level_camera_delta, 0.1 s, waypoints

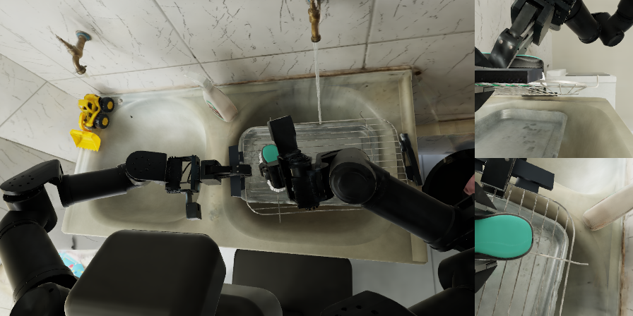R -123 733 208, -40 82 42, 91 29 30, 50. L -204 743 201, 99 11 2, -11 99 1, 15. Camera 867, -28 91 29, 96 29 0

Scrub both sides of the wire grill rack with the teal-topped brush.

R492499498500498499452 L500500500500500500485
